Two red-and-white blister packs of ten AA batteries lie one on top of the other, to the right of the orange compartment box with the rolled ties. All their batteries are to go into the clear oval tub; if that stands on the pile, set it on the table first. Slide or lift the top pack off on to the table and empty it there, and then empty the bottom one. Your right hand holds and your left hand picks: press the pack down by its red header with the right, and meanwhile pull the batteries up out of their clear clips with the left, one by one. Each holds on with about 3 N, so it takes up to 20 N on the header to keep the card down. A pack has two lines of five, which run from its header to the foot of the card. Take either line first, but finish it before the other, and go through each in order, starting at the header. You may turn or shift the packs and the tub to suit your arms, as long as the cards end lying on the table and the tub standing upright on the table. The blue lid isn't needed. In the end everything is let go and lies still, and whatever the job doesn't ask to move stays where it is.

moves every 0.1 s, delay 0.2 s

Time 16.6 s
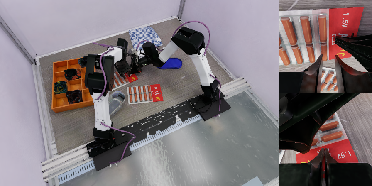C559 R479713416407525472475513596000 L479713409498596528587488547023

R528553487487504480500 L496516493495499502500
R527553487488504480500 L496511494496499502484
R527551487488504480500 L496508495497499502484
R527551487488504481500 L497508495497499502489
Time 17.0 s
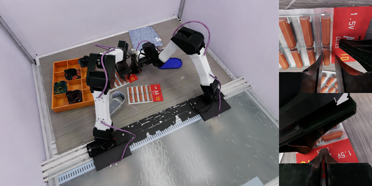C559 R479713416407525472475513596000 L479716408497597525587490548018

R527551487488503481500 L499508496498500500494
R527551487488503481500 L499508496498500500494
R527551487488503481500 L499508496498500500494
R527551487488504481500 L500499501500500500490
R527551487488504481500 L501489505501500500490
R527551487488504481500 L502477507504500499490
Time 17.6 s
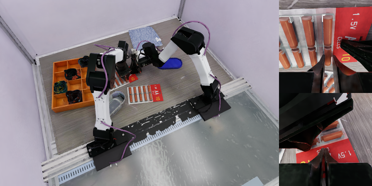C559 R479713416407525472475513596000 L478716408496597525587491548013

R527551487488503481500 L502466508507500499490
R527551487488503481500 L499457497510497498490
R527551487488503481500 L496449486512495498490
R527551487488504481500 L495446480512494498490
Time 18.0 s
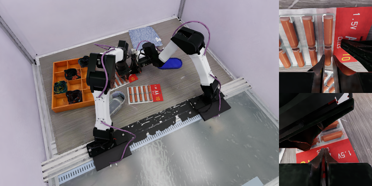C559 R479713416407525472475513596000 L478716408496597524587492548013

R523544489490503483500 L493448472511493499490
R520536490491503486500 L491458468509492500490
R517531491492502488500 L488470462506492501490
R513522494495502492500 L487473458505491501490
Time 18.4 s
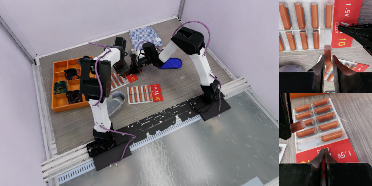C559 R479713416407525472475513596000 L477701402497594535584483552013

R509513496497501495500 L486473458506491502490
R506508497498501497500 L485478453504490502490
R504503499499500499500 L484485449501490503490
R502499500500500500500 L484491450499490503490
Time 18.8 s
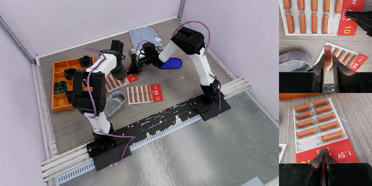C559 R479713416407525472475513596000 L474694391495591540579479557013

R501498500 L487496460498492503490
R502500500 L487500464497493503490
R503501499 L488502468497494503490
R503502499499500499500 L489503469497494503490
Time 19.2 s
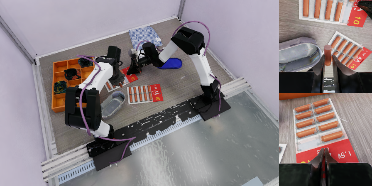C559 R479713416407525472475513596000 L472692380493591540575478563013

R503503499 L489502471498494504490
R504504499 L490501475499495504490
R504504499498500498500 L490501478499496504490
R504505499 L491501479498497503490
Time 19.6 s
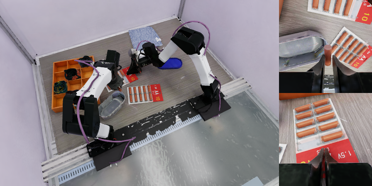C559 R479713416407525472475513596000 L470692374490592539572479567013

R504505498 L491501480498497503490
R505506498498501498500 L491502480498497503490
R505506498498501497500 L491502480498497503490
R505506498498501497500 L491502483499497503490
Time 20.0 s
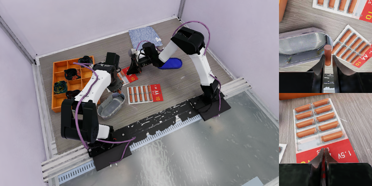C559 R479713416407525472475513596000 L470693371490592538571480568013

R505507498498501497500 L492501487499498504490
R505507498498501497500 L492502489499498504490
R505506498498501497500 L493502490498499504490
R505507498498501497500 L493502490498499503490
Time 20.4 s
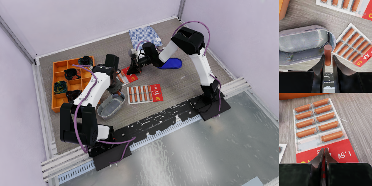C559 R479713416407525472475513596000 L469693370489592538570480569013

R505506498498501497500 L493502490498499503490
R505506498498500497500 L494501491499499503490
R504506498498500498500 L496500493
R504506499498501498500 L497500497
